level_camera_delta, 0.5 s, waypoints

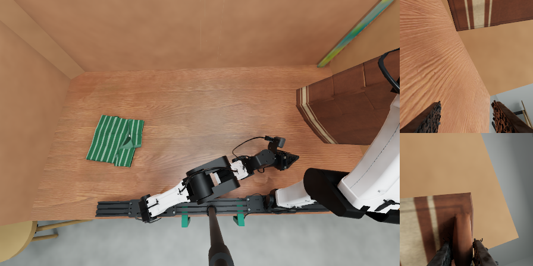R 481 127 213, 100 -5 7, -2 -91 -41, 12. L 386 687 134, 98 13 17, 19 -87 -45, 43. Camera 782, -1 94 34, 100 2 0

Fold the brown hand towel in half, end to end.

R498491483505501500488 L502491520498485495499
